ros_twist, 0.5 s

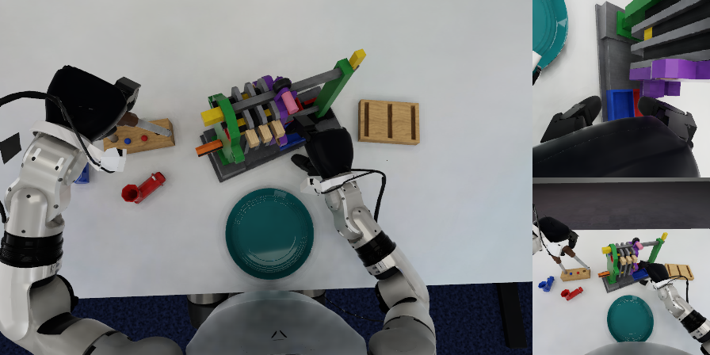R 351 -51 57, 36 58 -73, 77 25 59, 45, tips -14 53 126, -15 108 124, -48 41 56. L 358 236 204, 27 13 -96, 78 -61 14, 25, tips 8 61 123, 10 94 130, 47 35 55. Camera 155 15 692, 20 -1 -98, -3 -100 1

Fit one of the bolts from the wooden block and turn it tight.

right_twist: {linear: {x: 0.000, y: 0.000, z: 0.000}, angular: {x: 0.00, y: 0.00, z: 0.00}}
right_gripper: {position: 0.051}
right_thumb: {thumb_x: 0.000, thumb_y: 0.000, thumb_z: 0.000}
right_index: {index_x: 0.000, index_y: 0.000, index_z: 0.000}
right_middle: {middle_x: 0.000, middle_y: 0.000, middle_z: 0.000}
left_twist: {linear: {x: -0.092, y: -0.006, z: -0.011}, angular: {x: -0.64, y: -0.26, z: 0.08}}
left_gripper: {position: 0.003}
left_thumb: {thumb_x: 0.000, thumb_y: 0.000, thumb_z: 0.000}
left_index: {index_x: 0.000, index_y: 0.000, index_z: 0.000}
left_middle: {middle_x: 0.000, middle_y: 0.000, middle_z: 0.000}
